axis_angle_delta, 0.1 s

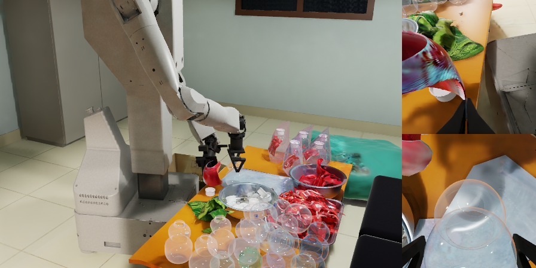R 390 38 112, 0 -1 -100, -22 98 -1, 89. L 242 19 65, -4 -93 -36, -99 9 -13, 2. Base. Camera 526 -1786 935, -15 93 -34, 99 16 0

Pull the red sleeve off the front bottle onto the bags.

right position: -0.4 0.3 2.2; rotation: 0.59 0.74 -0.32 0.3; gripper: 9.0
left gripper: 0.0
base: 0.0 0.0 0.0
